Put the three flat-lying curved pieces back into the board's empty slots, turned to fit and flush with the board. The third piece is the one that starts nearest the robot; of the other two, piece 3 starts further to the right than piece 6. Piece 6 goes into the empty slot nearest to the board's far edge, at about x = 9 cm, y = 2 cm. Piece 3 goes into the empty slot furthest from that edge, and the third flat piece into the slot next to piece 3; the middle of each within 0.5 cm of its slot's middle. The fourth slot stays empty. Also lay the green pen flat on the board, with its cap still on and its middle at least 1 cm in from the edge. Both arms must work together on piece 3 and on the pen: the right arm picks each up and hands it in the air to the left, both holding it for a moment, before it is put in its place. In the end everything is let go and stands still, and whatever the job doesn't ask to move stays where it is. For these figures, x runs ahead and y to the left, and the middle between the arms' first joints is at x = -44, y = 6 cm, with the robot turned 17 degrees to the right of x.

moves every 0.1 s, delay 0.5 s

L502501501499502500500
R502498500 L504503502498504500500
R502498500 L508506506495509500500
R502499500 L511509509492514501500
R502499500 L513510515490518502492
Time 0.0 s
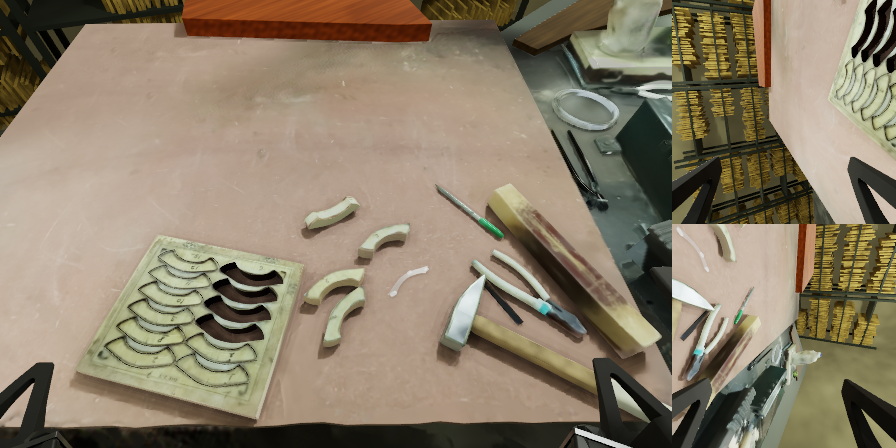C554 R554567275498535594500406535099e631564211 L437567275504535594503594465099e360564213

L516511518488522503492
L518512521488523505490
L521511521488523505495
L524511522489524507492
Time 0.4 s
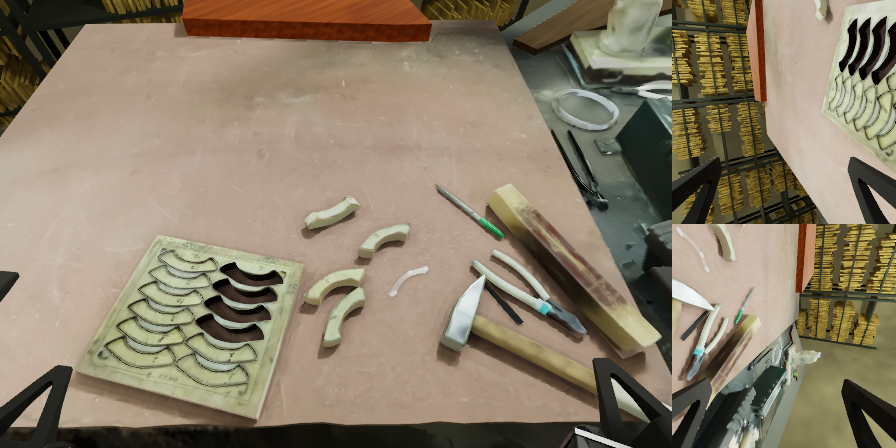C554 R554567275498535594500406535099e631564211 L442569276516539591496592461099e360564213

L523511524491525508495
L524511526493526509492
L526512523493526510495e534504548
L528508522495527510491e535494545
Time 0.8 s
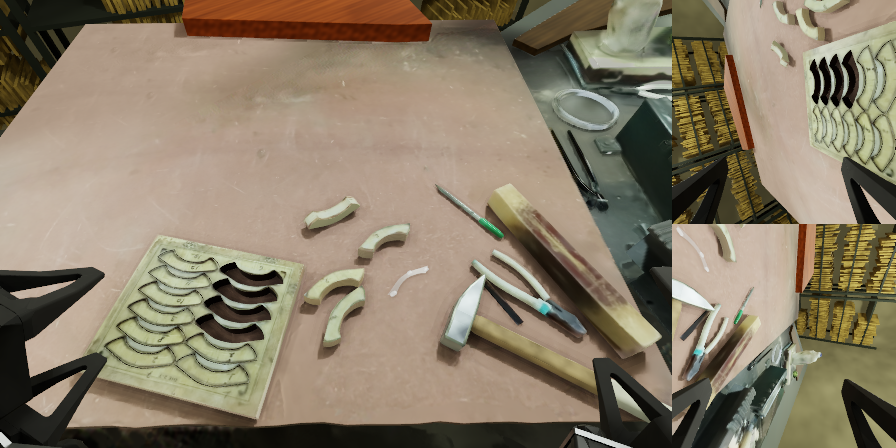C554 R554567275498535594500406535099e631564211 L450575280541556572473583451087e362563218

L527509519496528513494
L530514512497529514492
L524519516501529518495
L522520517501528517492e537451524
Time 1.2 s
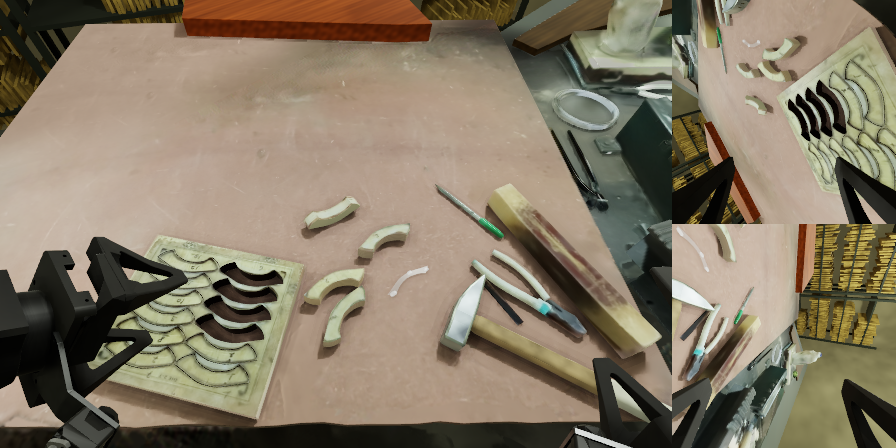C554 R554567275498535594500406535099e631564211 L459583286555572543442569458077e371564234

L522521520503528517495
L522519521506528516492
L523518521507528514494
L523518521509529513491
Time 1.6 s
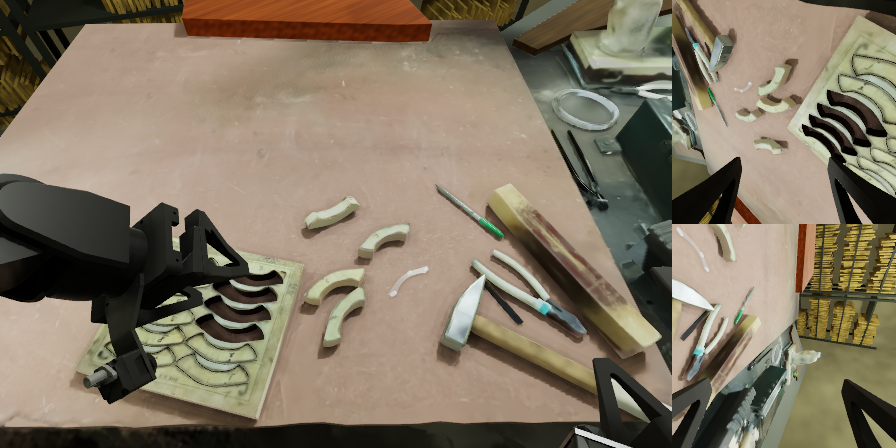C554 R554567275498535594500406535099e631564211 L471586293555582516419557487066e383553247

L523517522511529512495
L522515521512527510492
L522514521512526509495
L520515519512525507493e533496511
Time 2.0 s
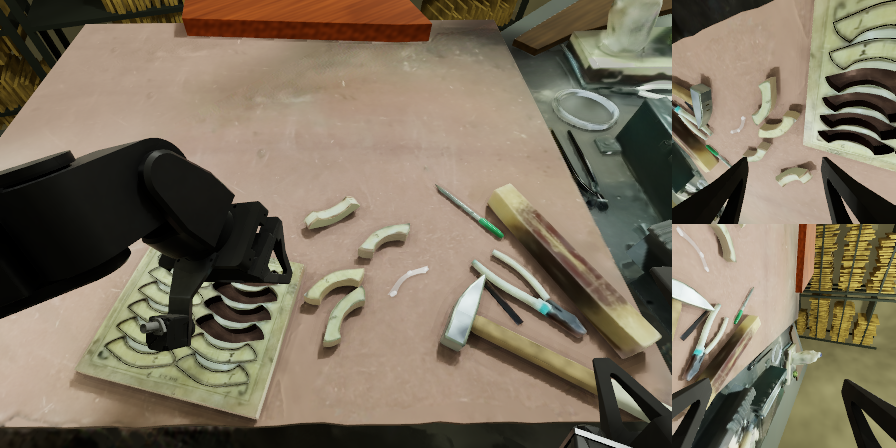C554 R554567275498535594500406535099e631564211 L480594298539592501412538528055e398539257

L520519518511523505500e531499510
L512517515509517505500
L510513513507512503500
L505513508504507502500
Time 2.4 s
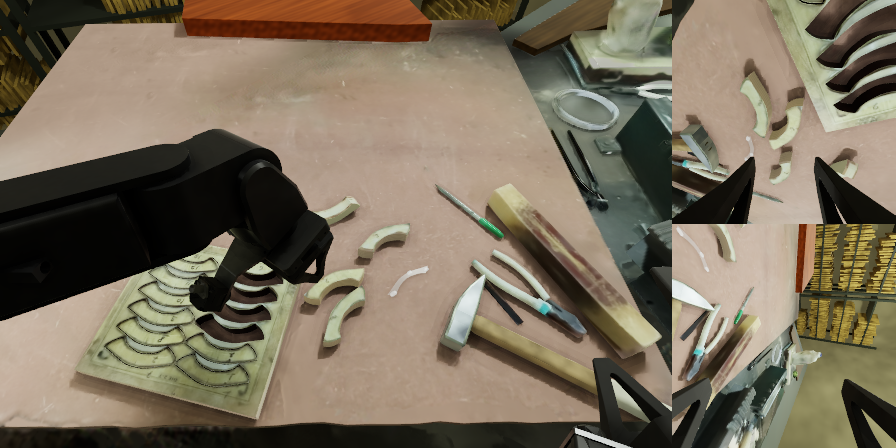C554 R554567275498535594500406535099e631564211 L490600305526597502429518569044e413537263

L502513504
L501511501
L500509500
L501507499
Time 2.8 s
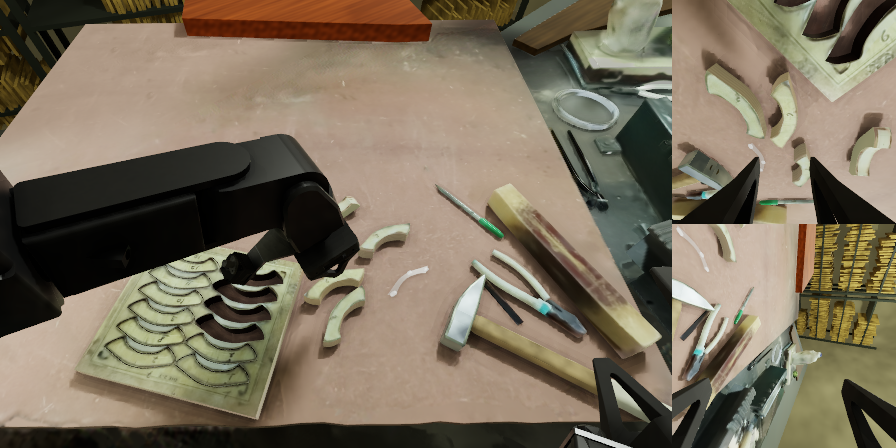C554 R554567275498535594500406535099e631564211 L497605310521597508453503588039e423536267

L501507499
L501507499
L501507499
L502506499
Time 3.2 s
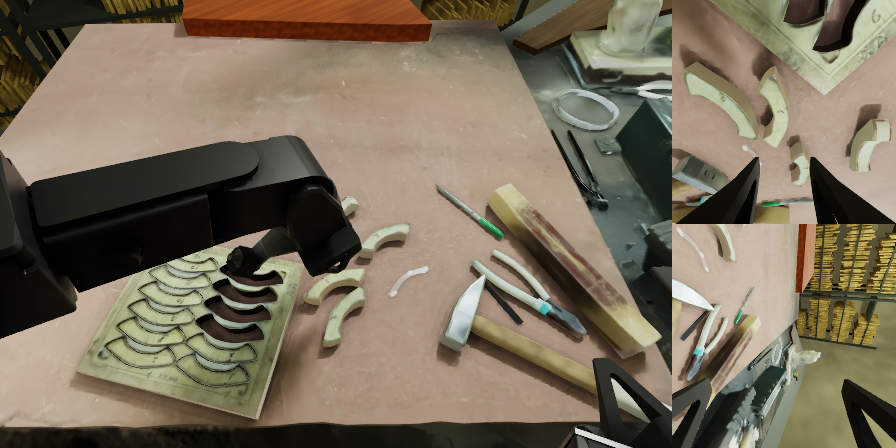C554 R554567275498535594500406535099e631564211 L498607312521597510456501590039e424537267

L501503500
hold
hold
hold
hold
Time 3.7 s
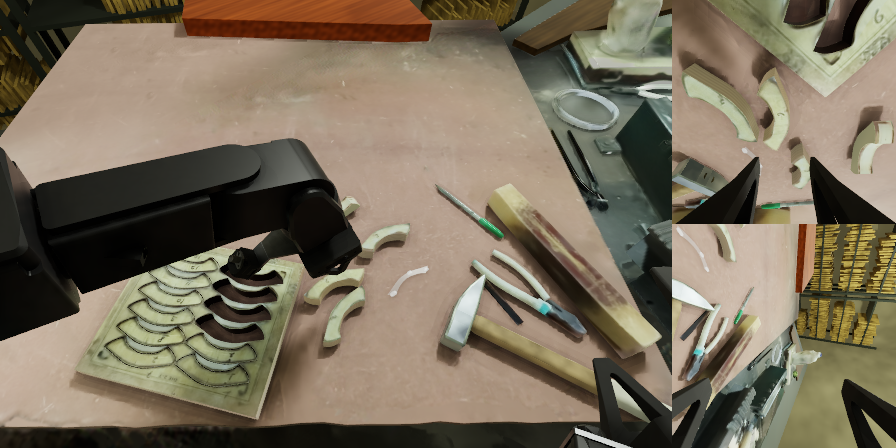C554 R554567275498535594500406535099e631564211 L498608312521597510457500590039e425537267

L500504499
L500507499
L499517497
L499524496
L499525495
L500522495
L501515497
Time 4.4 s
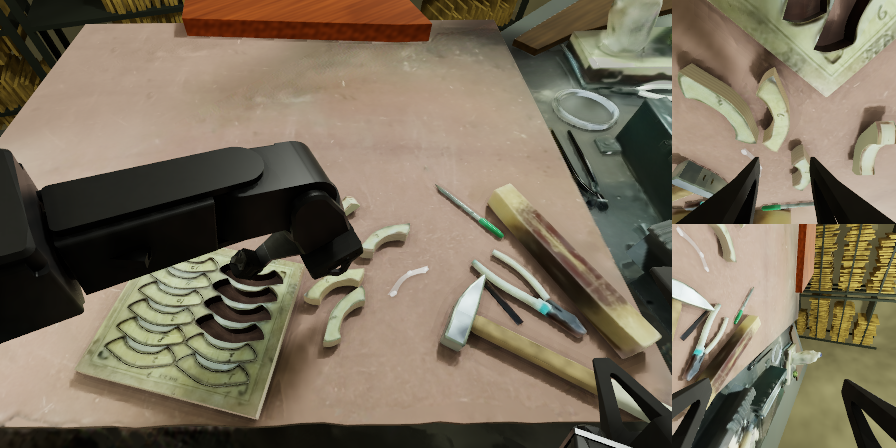C554 R554567275498535594500406535099e631564211 L498609312521597510457500590039e425538268

L502512497
L502507498
L501504499
hold
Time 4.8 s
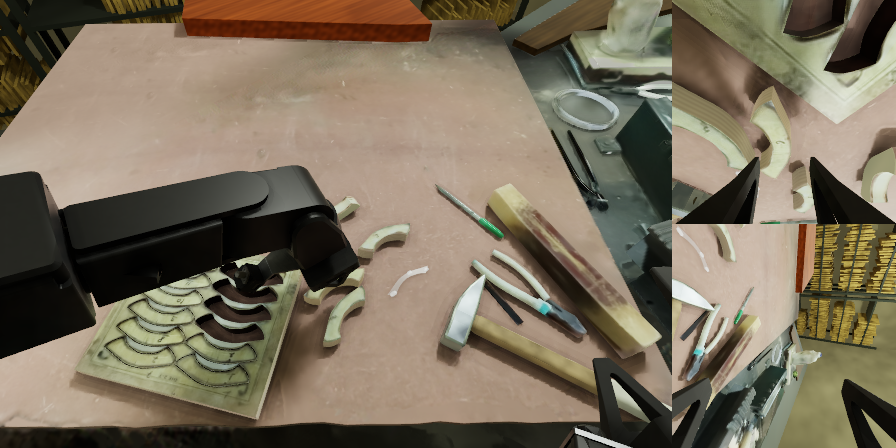C554 R554567275498535594500406535099e631564211 L498617312520597510457500590039e425542269

hold
hold
hold
L501501499500501500462
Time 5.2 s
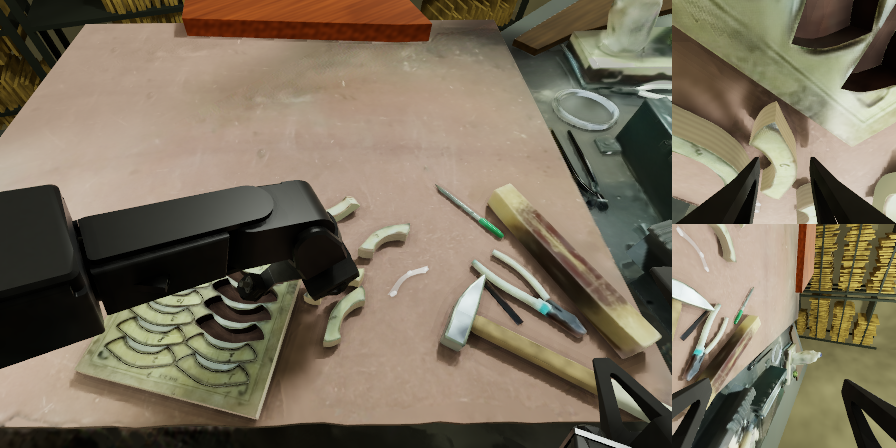C554 R554567275498535594500406535099e631564211 L498621311520597509457500590039e426545269

L501501500501501500462
L500501500500500500476
L500501499500500500484
L500500499500500499484
L500500499500500500484
hold
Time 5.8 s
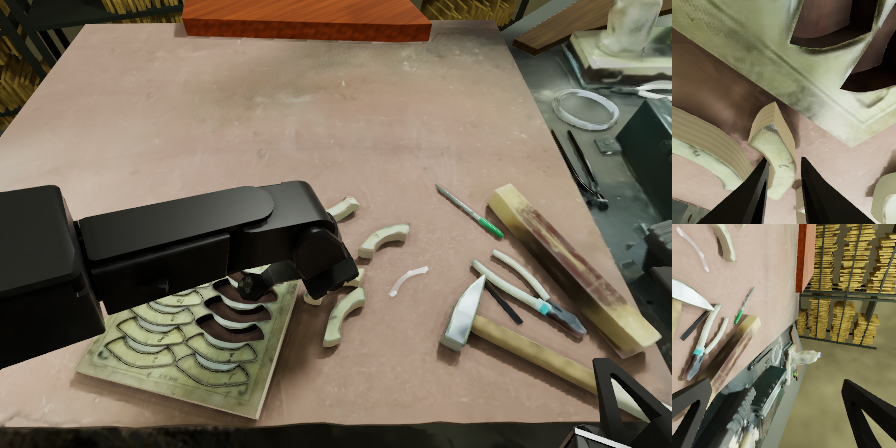C554 R554567275498535594500406535099e631564211 L498621311520597510457500590021e426545269

hold
L500497499
L500494499
L500485499
L500476500500499499490
L499470500500494498490
Re501491498 L497464503500488498490
R498502503498499500500e501490500 L493467504501482498490
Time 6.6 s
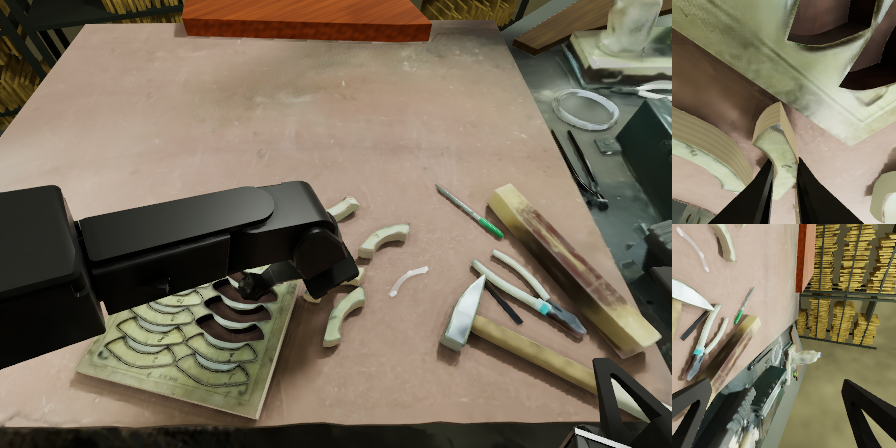C554 R554567275498535594500406535099e631564211 L498621312521597510457499590017e426545269

R499503506497498499500 L491474505501478498490
R494510516491496502494 L489483501499473497490
R492516525486495504494 L488487502499468496490
R487519538482493507489 L487488502500467496490
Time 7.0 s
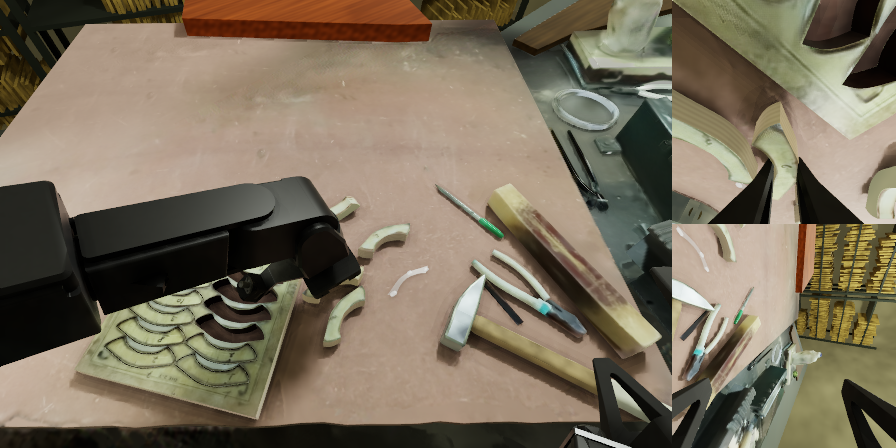C554 R554568275497535594500406535099e631564211 L498618310518598510452500588017e426543269

R482524545478490509492 L487490502500467497490e498494498
R483524550477492510488 L488492501499467496490e500498499
R485524550476494510493 L488492502500467497490
R484525551476494511488 L492491502500467496490
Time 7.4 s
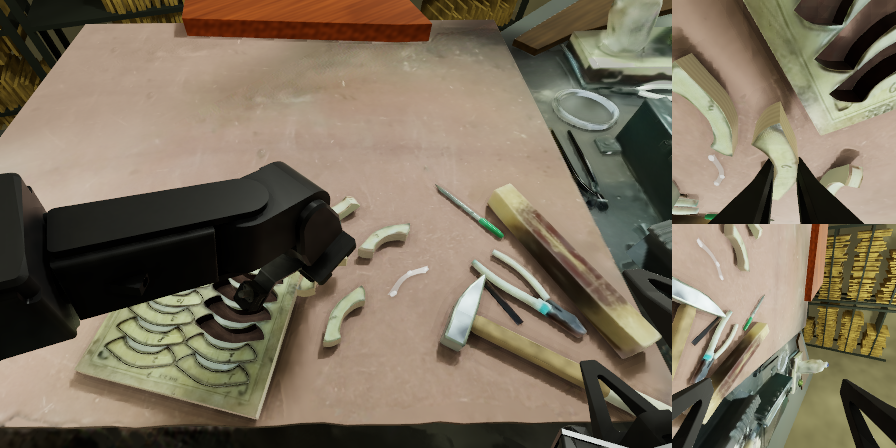C554 R552570276493540591497408540097e631562212 L494613312515598514427501568017e424540268

R483527553475495513492 L495497499499468495490
R483529555473497514487 L496500499499469495490
R483529555473498514492 L495498501499469494490
R483529556474499514487 L494497503499467494490
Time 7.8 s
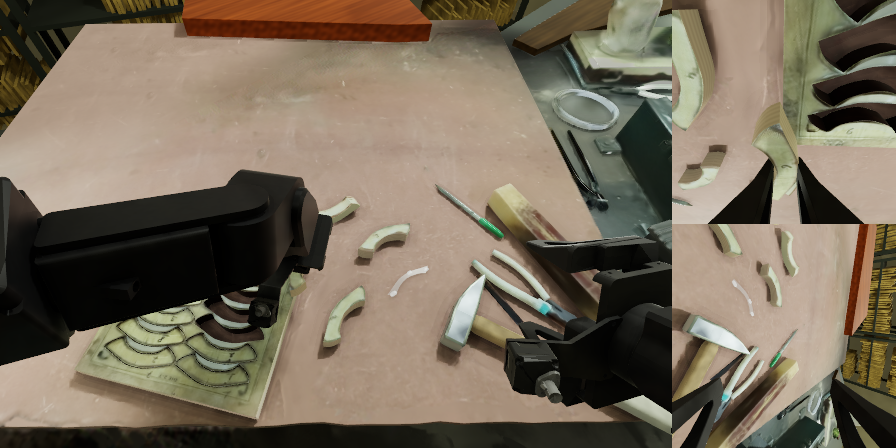C554 R543581291472565570496426567080e625564224 L484611315506597522401503515017e422541268

R484529556473501515491 L488490512503464497490
R484531554473502514488 L480487516503458498490
R484532553474503514494 L474482519504452499490e507446492
R486530546477504513494 L464483520505450503490e506448491
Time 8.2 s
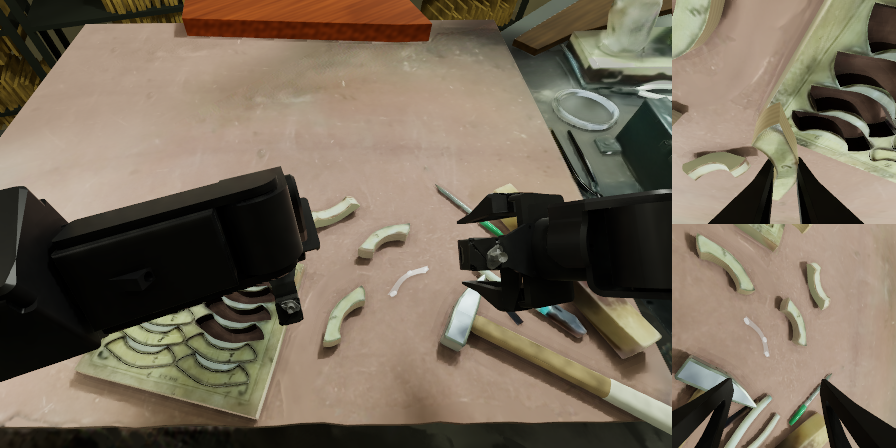C554 R534592306452578539495453588063e613566240 L480611314498597524405506469017e423548269

R488529540479505511500e419486540 L458486520505456507490e500464491
R493524530484505508500e435482530 L470495508502470502490
R495515520488505507500e450480521 L482499501502478500490
R499506512492505503500 L489501495501487500490
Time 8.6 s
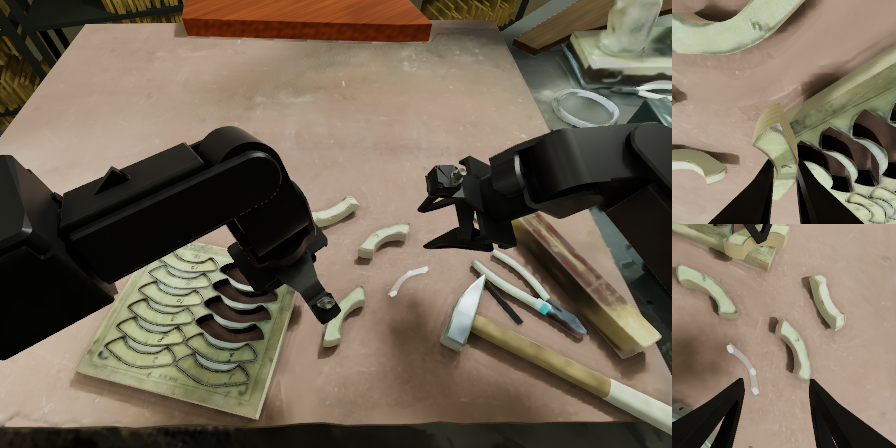C554 R527601321438578513495479598047e597566255 L482614312499598520425512435017e424546269

R503500507497504500500 L494501492500494499490
R504500504 L497501492500497498490
R506501504 L496501492
R504500504 L496500493
